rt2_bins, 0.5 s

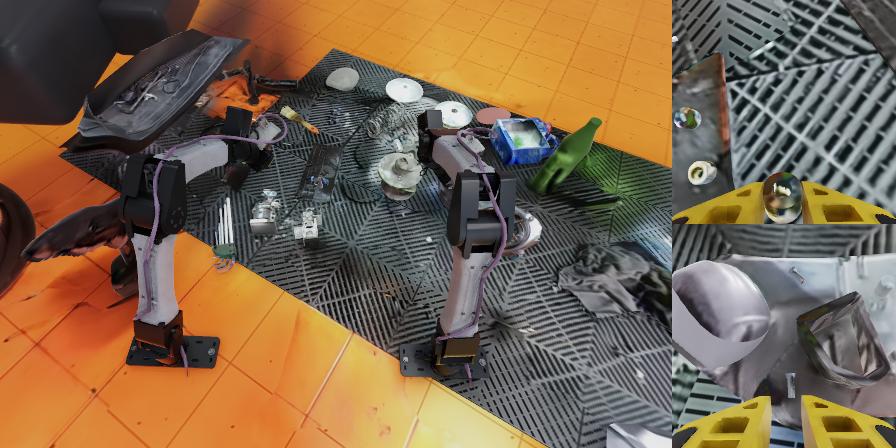R 487 -376 107, 34 -60 -72, -90 -43 -6, 14. L 550 170 73, 61 -24 -76, -56 -80 -19, 17. Camera -173 -49 848, 54 0 -84, 3 -100 2

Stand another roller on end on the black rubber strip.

0 128 128 128 128 128 128 217 124 175 111 101 123 163 225
